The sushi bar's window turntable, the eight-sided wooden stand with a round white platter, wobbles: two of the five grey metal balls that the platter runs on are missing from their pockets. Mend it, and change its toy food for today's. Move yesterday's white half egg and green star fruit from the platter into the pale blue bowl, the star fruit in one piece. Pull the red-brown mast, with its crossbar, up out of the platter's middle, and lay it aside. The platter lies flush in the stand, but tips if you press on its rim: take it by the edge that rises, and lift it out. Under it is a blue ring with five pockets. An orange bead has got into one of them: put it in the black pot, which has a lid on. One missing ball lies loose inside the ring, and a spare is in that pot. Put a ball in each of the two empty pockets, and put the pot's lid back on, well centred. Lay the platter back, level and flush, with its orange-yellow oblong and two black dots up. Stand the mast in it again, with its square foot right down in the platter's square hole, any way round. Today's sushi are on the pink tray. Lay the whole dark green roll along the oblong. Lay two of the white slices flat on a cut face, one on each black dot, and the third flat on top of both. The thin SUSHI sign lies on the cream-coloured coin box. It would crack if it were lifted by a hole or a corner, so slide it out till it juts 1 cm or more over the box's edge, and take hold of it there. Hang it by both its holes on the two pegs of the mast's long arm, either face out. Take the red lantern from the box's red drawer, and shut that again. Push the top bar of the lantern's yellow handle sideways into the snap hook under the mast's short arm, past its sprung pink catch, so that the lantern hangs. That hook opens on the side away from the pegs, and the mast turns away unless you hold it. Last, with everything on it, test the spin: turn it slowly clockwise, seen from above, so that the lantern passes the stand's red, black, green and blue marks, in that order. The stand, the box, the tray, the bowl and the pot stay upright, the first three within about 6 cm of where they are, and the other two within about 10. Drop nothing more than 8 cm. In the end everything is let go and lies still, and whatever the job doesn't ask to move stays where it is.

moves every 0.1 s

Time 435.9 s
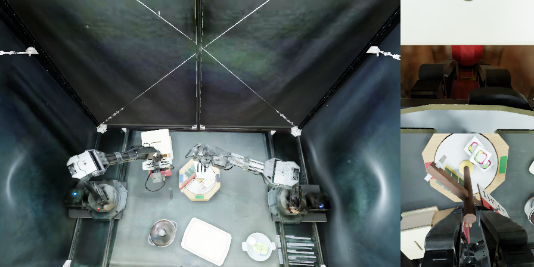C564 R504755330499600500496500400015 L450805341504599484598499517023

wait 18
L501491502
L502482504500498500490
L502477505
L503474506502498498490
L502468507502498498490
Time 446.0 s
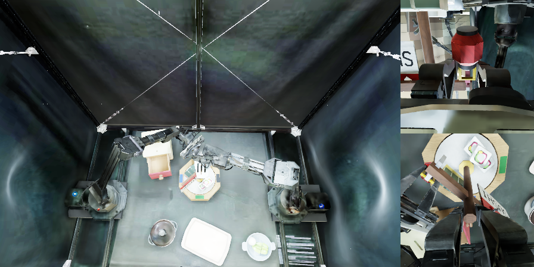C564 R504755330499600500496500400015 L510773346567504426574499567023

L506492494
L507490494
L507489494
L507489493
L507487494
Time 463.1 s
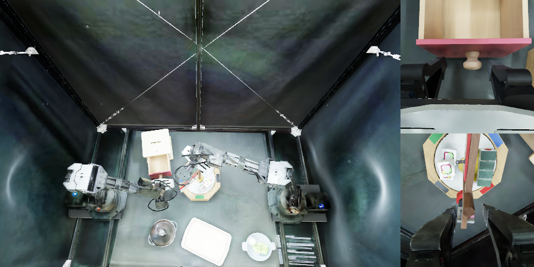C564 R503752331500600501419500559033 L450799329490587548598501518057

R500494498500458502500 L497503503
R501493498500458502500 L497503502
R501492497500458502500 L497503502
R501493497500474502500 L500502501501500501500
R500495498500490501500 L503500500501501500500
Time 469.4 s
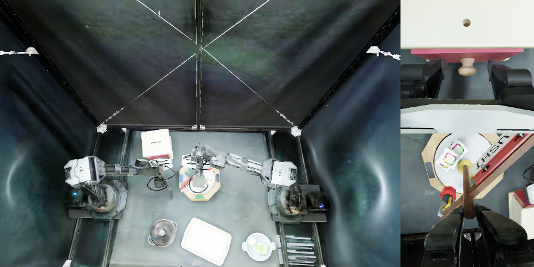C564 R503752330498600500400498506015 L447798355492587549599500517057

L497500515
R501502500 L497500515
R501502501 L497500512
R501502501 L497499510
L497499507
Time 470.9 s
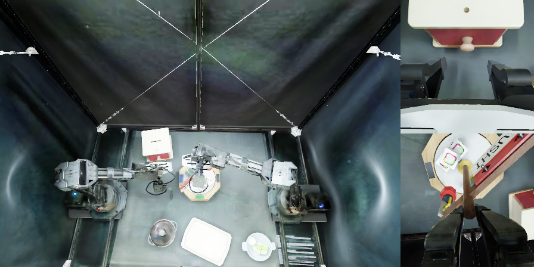C564 R504752330498600500400498506015 L449788347492587549599500516057

L504490491
L503491492
L502492494
L503492495
L503492495
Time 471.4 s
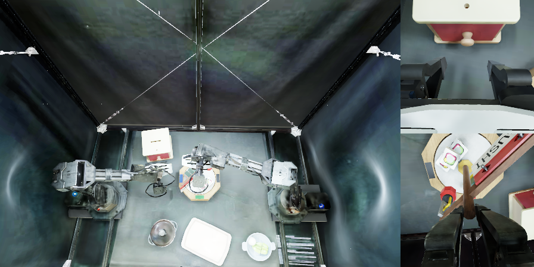C564 R504752330498600500400498506015 L449785344492587549599500516057

L503494496
R499502500500500499490 L502497497
R499503500 L500500499500500500500
R499503501
R498503501
R499503501
R498503501
R498503500
R498502501
R499503500
R499502501
R499503501
R498503501
R498504501
R498504501
R498503501
R498503500
R499503501
R499503501
R499503502
R499503501
R499503501
R499503501
R499503501
R499503501
R499503501
R499503501
R499503500
R498506501500499498490 L495495488492497498500
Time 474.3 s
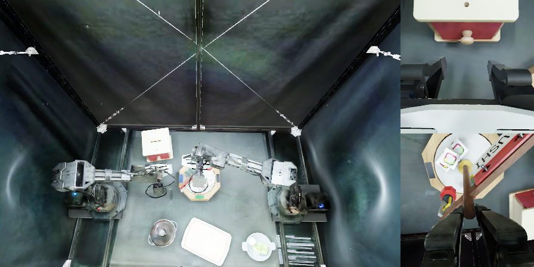C564 R504752330498600500400498506015 L449785343492587548599500517057

R498508501500499497490 L489491477484494496500
R498507501 L487488470480492494500
R499507501 L488489469478491494500
R499508501 L487491469478491494500
R499507501 L487493469477491494500
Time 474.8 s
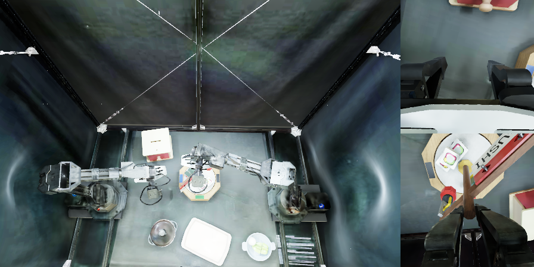C564 R503752330499600500400499506015 L444780330496598520596498526057

R499507501 L487493469477491494500
R499507501 L488494471478492495500
R500507501 L492496480485494496500
R499507501 L493498484488495497500
R500508501 L495498484488496497500
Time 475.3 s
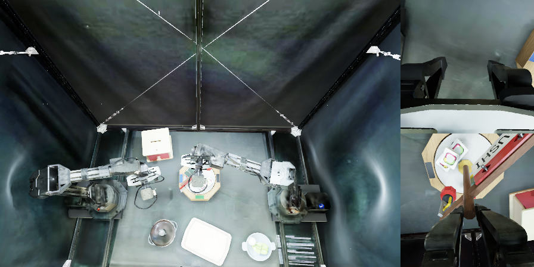C564 R503752330499600500400499506015 L440776320504600495594498535057

R500508501 L495498485489496497500
R499507501 L495499488490496498500
R500507501 L496499491492497498500
R500506501499492498490 L497501495495498500500
R500504501500484499490 L499502497
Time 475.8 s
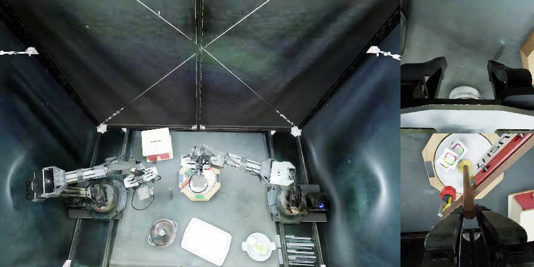C564 R503752330499600500400499501015 L439775316508599485592498538057

R500502501500480499490 L500503499
R501501500500479499490 L500503499
R502501500500479499490 L500503500
R501501500500479500490 L500503499
R502501500500480500490 L500503499
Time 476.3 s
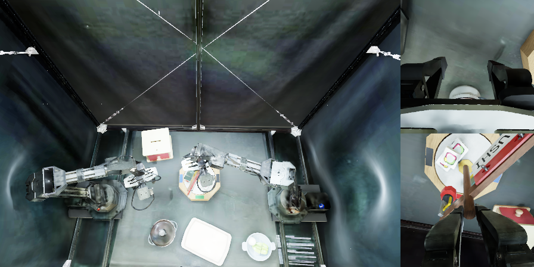C564 R503752330499600500405499468015 L439775316508599485592499538057

R502500500500480500490 L501503499
R502500499500479499490 L500503499
R502501500500479499490 L500503499
R501501501500480500490 L500503499
R501501500500480500490 L501503499
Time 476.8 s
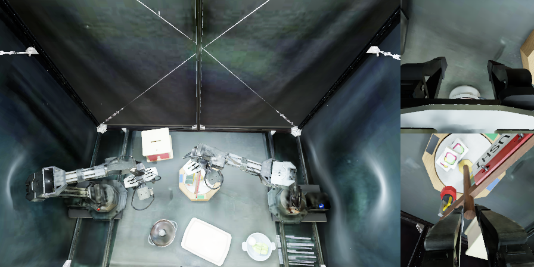C564 R503752330500600500420500440015 L439775316508599485592499538057

R502501500500480499490 L501503499
R502501500500479499490 L501503500
R502501501500479499490 L501504499
R502501502500480500490 L500503499
R502501502500480500490 L501503499
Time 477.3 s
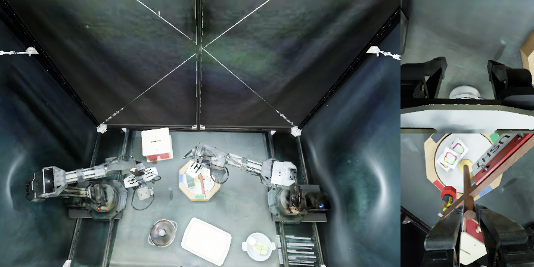C564 R503752330500600500444500417015 L439775316508599485592499538057

R502501502499480500490 L501503499
R502502502500480500490 L501503499
R502501502500480500490 L501503499
R502501502500487499490 L501503499
R502501502500495499490 L501503499
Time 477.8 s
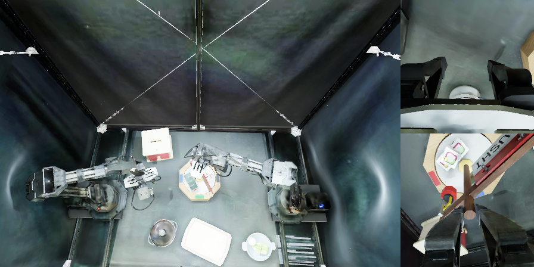C564 R503752330500600500467500405015 L439775316508599485592499538057

R501501501 L501502499
R501500499 L501503499500500501500
L501502499
L502502499
L501503498
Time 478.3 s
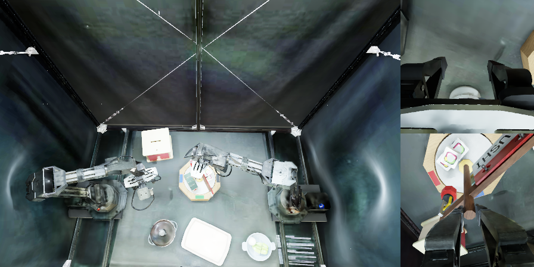C564 R503752330500600500468500405015 L439775316507599486593498538057

L501503498
L501502498
L501502499
L501502498
L501502498
L501502499
L501503499
R501500502 L501502498
L501502498
L501502499
L501502499
L501502498
L501503499
L501502499
L501502498
L501502499
L501502498
L501502499
L501502498
L501502499
L501502499
L501502499
R501500499500508501490 L501504498497499501500
R502500500500516501490 L501506499496498502500
R501501500500521501490 L501505499496498502500
R500501500500521501490 L500505500497499502500
R499500499500521501490 L501503500
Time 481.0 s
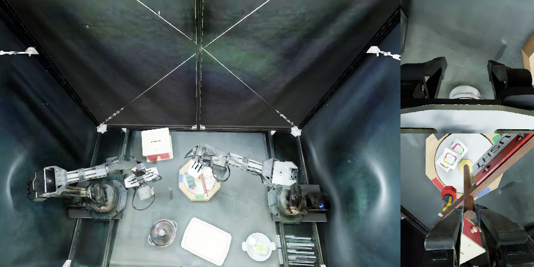C564 R503752330499600500445500416015 L439776315507598483592500538057

R499500499500521501490 L501503499
R498500499500521501490 L501503500
R498501498500520500490 L501502500
R498501498500520501490 L501502500
R498500498500520501490 L501502500
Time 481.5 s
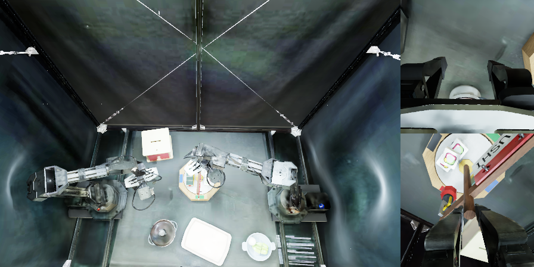C564 R503752330499600500421499439015 L439776315507598483592500538057

R499500499500521501490 L501502500
R499500498500521500490 L501503500
R498500498500521500490 L501502500
R498500499499521501490 L501502500
R499501499499520501490 L501502500
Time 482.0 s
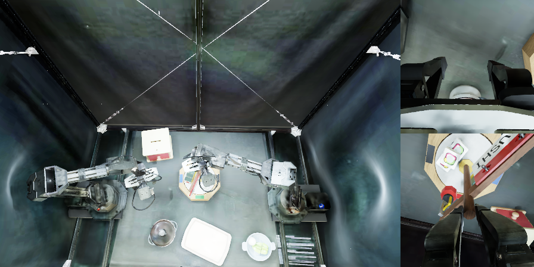C564 R503752330499600501405500467015 L439776315507598483592500538057

R498502499500520500490 L501502500
R498502499500521500490 L501502500
R498501499499521500490 L502502500
R498502499499521501490 L501502500
R499501500500521501490 L502502500
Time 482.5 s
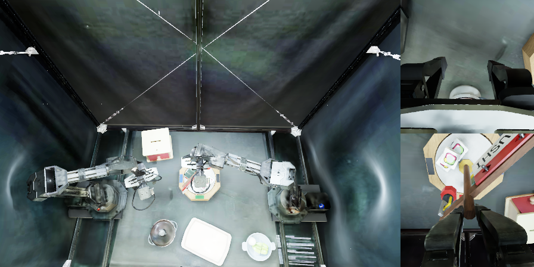C564 R503752330499600501400499500015 L439776315507598483592500538057

R499502498500521501490 L501502499
R499501499499520500490 L501502500
R498501499499520500490 L501502500
R498501500499521500490 L501502500
R499501499500521501490 L501502500
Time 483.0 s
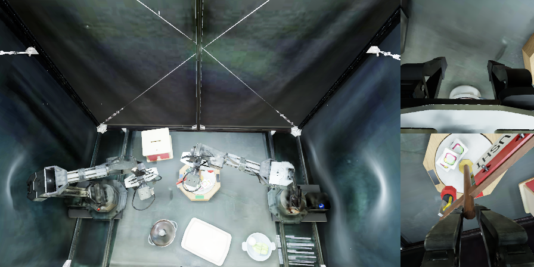C564 R503752330500600501405500532015 L439776315507598483592500538057

R499501499500521501490 L502502500
R499501500500521501490 L501501500
R499501500499521501490 L501502500
R498501500499521501490 L501502500
R498501500499522501490 L502501499
